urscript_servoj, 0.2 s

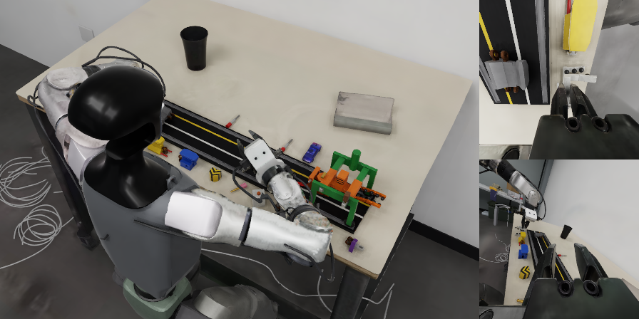R joints -45 -66 77 -3 43 -48 3, 285 -41 162, 43 90 10, 80 -43 41, 27. L joints -75 82 -90 14 -17 12 -71, 265 293 46, -3 0 -100, -100 -9 3, 7. Camera -354 -464 923, 56 39 -73, 57 -82 0
servoj([-0.7796, -1.1470, 1.3520, -0.0443, 0.7516, -0.8425, 0.0600]) # right
rq_move(175) # right
servoj([-1.3160, 1.4287, -1.5794, 0.2359, -0.2927, 0.2022, -1.2447]) # left
rq_move(234) # left

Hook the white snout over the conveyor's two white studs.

rq_move(176) # right
servoj([-1.3971, 1.4570, -1.5635, 0.1902, -0.2873, 0.2604, -1.3172]) # left
rq_move(255) # left
